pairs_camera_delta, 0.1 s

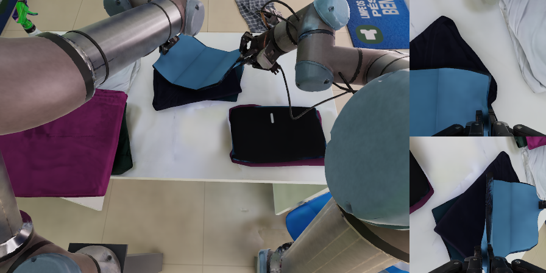R 117 -241 777, -49 6 87, -68 -64 -34, 9. L -142 -300 852, -3 38 92, -84 -50 19, 9. Camera 749, -2 -41 -91

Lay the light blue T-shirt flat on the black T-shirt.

R: position x=+1 y=-3 z=-3 rotation rx=+0.2 ry=+0.0 rz=+0.0 grip=-9 | L: position x=-8 y=-15 z=-19 rotation rx=+0.0 ry=+0.2 rz=+0.4 grip=-9
